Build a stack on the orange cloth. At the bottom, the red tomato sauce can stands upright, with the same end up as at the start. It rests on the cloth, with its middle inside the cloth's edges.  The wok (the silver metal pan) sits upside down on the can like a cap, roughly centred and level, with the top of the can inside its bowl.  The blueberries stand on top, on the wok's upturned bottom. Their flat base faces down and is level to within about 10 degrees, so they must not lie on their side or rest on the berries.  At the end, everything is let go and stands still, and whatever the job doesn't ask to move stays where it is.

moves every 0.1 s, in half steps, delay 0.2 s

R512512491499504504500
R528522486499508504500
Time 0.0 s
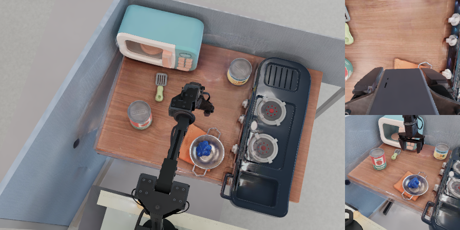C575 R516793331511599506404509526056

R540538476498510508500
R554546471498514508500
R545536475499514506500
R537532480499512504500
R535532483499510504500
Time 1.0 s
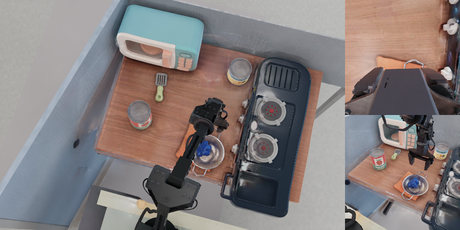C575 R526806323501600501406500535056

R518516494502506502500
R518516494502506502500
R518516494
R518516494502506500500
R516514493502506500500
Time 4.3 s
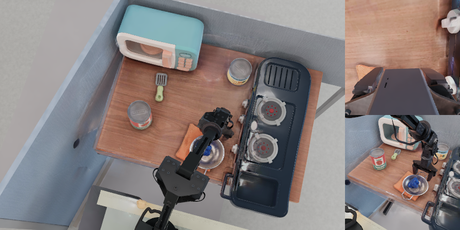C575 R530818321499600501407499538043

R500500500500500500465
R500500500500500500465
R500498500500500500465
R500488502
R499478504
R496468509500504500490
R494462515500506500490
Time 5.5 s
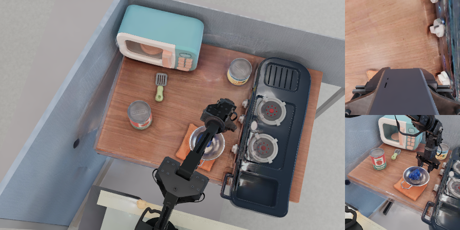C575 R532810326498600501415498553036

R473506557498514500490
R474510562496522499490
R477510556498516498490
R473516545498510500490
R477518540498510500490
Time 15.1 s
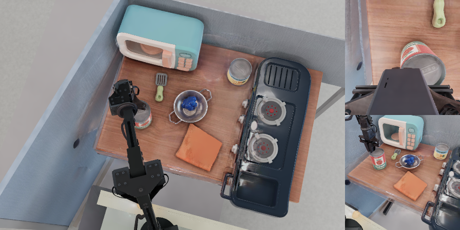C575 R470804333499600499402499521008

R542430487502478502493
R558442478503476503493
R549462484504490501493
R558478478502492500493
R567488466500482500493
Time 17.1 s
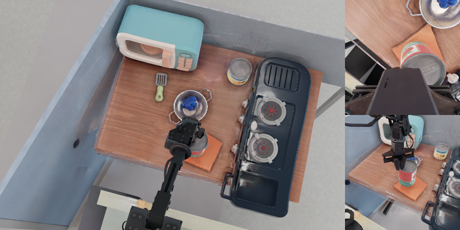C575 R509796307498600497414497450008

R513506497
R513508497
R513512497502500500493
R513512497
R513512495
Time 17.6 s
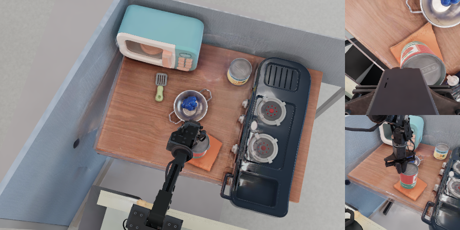C575 R511800306499600498415498447008

R511506496
R511498498
R511496498
R511496498
R508496500
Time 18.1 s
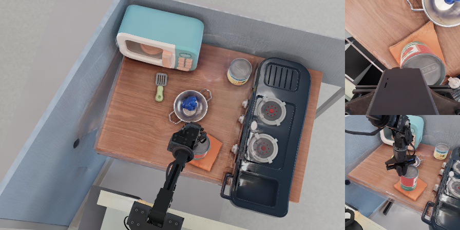C575 R511802305498600498415498447008

R508496500
R506498499
R504498499
hold
hold
hold
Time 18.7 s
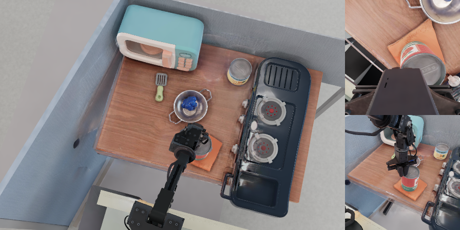C575 R512802305498600498415497448008

R500496502500498500540
R500494500500498500540
R500490500500500500539
R498488500500500502519
R497482503502500502506
R498474508503500503500
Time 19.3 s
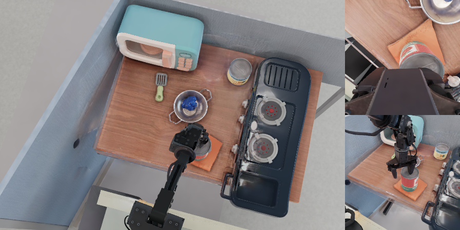C575 R512801305498600498415497447052

R500472527513498505500
R501476539519498506500
R504488556527498508500
R503498566533496510500
R505508567532498511500
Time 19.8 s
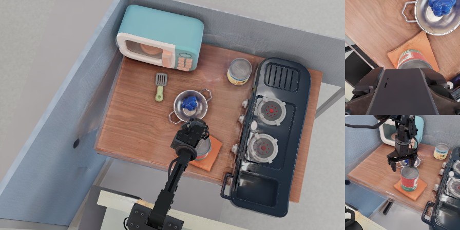C575 R511796312491599511416499445055

R506516563532498513500
R507522559532498511500
R508524555532498511500
R504528552530498513500
R506530546528500513500
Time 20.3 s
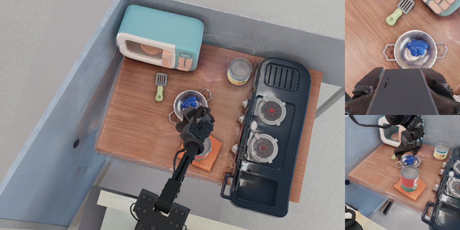C575 R511798329479589542418508443055

R506522528517500508500
R504526517509500504500
R502526519511500505500
R500528518509500506500
R501524513507500504500
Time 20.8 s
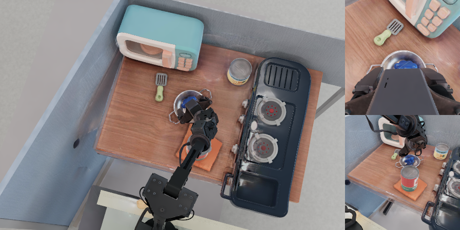C575 R511803338472577557418513444055

R500520508
R499518504502500502500
R499518504503500503500
R497520503
R499520504502500502500
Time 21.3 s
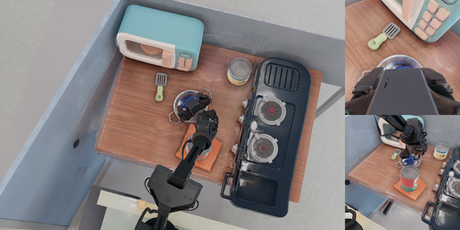C575 R511806341471573562418515444055

R500516502
R500508500
hold
hold
hold
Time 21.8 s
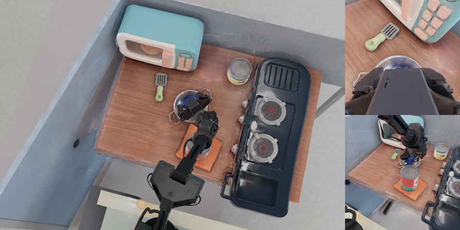C575 R511809342470572563418515445055

R498504500
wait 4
R498506502
R497510503
R497514505
R496510507
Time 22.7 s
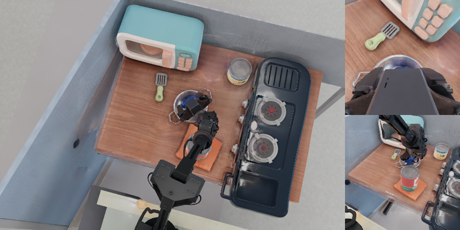C575 R511809342470572563418514445055

R492512506
R492514506
R490514508
R490514510
R489512512
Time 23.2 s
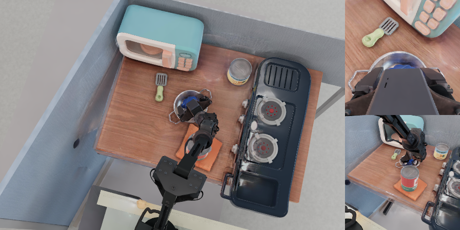C575 R511813342471572563417513446055

R490512510
R488512509
R488510509
R486506509
R486500507
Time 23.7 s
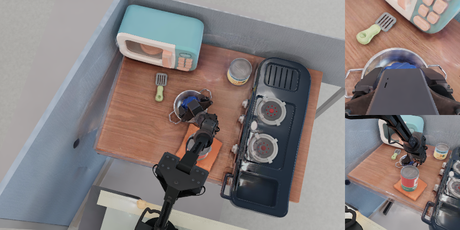C575 R512816343472572563416513447055

R486498507
R486498507
R486498507
R488498506
R491498504
R495500503
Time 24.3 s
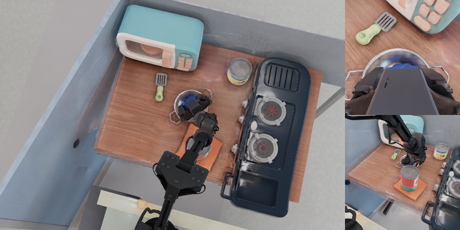C575 R511817344471572563416513447055

hold
hold
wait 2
R500500500500500500460
R500500500500502500460
R500500500500500500460
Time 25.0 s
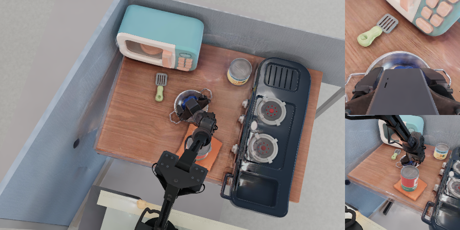C575 R511817344471572563417514446048

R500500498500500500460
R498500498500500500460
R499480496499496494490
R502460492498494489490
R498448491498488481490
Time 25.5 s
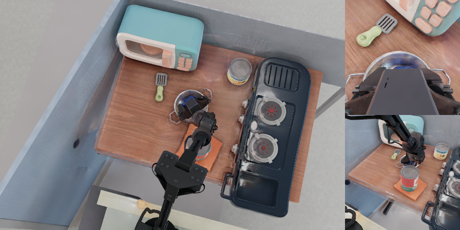C575 R511817344472572563417514446048

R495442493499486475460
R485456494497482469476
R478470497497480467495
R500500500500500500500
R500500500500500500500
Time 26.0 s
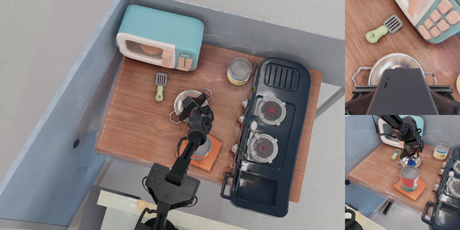C575 R510808342480580557428527436000

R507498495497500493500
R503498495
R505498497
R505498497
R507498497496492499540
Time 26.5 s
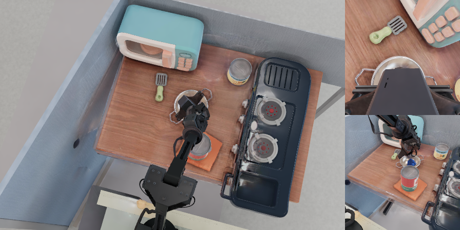C575 R509808342480581555431529434000

R509498498494484499540
R509498498489478502540
R511502496484472500525
R515502495484470498512
R522502495484472498500
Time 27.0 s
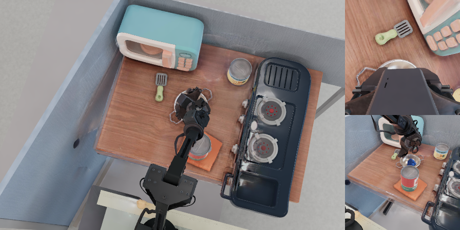C575 R507807342472584547446527420052

R522504493482472500500
R522504493482470500500
R522506493482470498500
R524504493484470498500
R522504493484470498500
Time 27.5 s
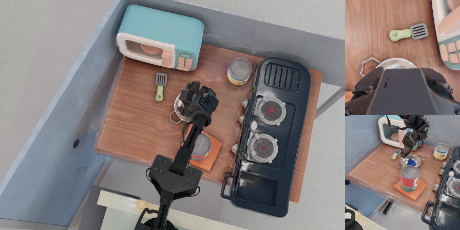C575 R508806342463589525471515405055

R522504493482470498500
R522506493482468498500
R522508493482468498500
R520510492482470500500
R518510492482468498500
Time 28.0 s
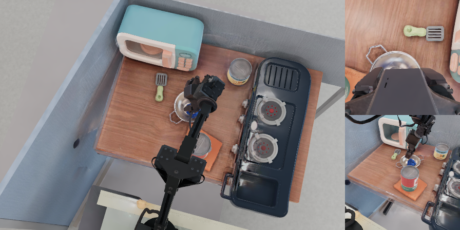C575 R511806341461592501501502400055

R516510493482468498500
R513510495482468498500
R514510493482466500500
R510510494480466499500
R505512495482466498500
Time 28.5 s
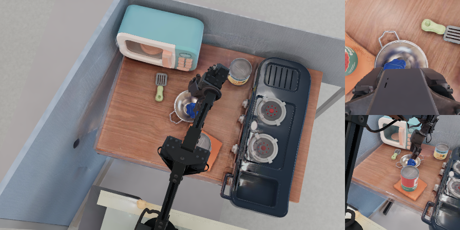C575 R516807339465591479529489405055

R501514494482464498500
R498518491484468498500
R496518491486476499500
R494516488488482499500
R496514491492486500500
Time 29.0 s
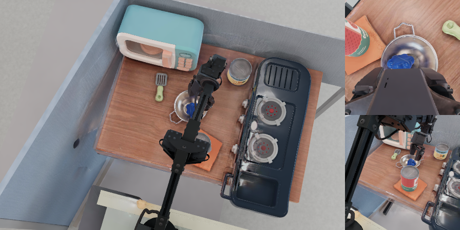C575 R517810338474588460552478417055

R496514491492490500500
R496514489492490500500
R496512489494490501500
R496508491496494501500
R497504493
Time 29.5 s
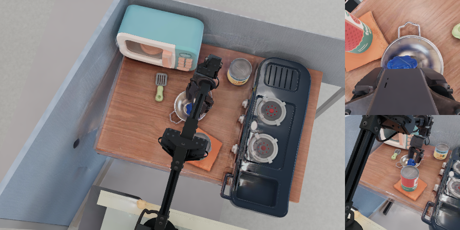C575 R517813337478587456558476423055

R499502496
R499500494
R499500496
R499502496
R499502496
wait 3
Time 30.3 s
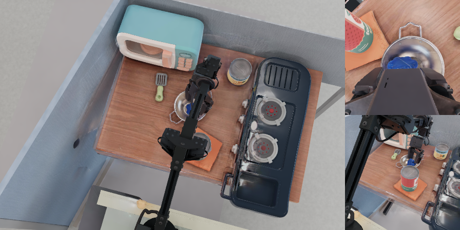C575 R517813337478587455559475423055

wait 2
R496502499
R490504498498500498500
R489508493
R493510494
R498506500
hold
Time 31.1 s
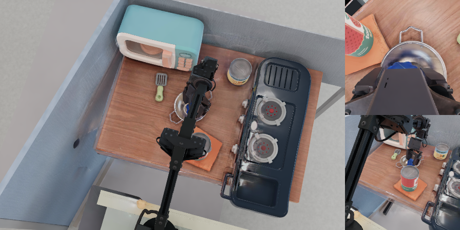C575 R515815335479585452561473425055

hold
hold
hold
hold
hold
hold
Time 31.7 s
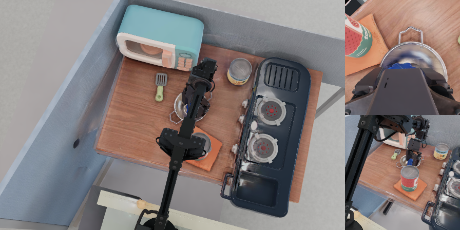C575 R515815335479585452561473425055

hold
R498506498
R495510495
R495512493
R495512495
R497508497
R497504497
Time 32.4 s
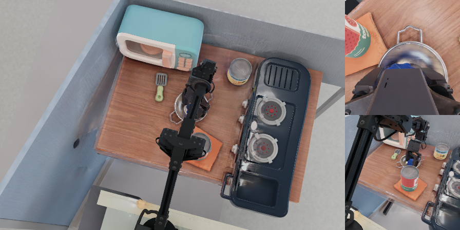C575 R515817335479586453560474425055

hold
hold
hold
hold
R498502500500498502460
R498500500500498502460
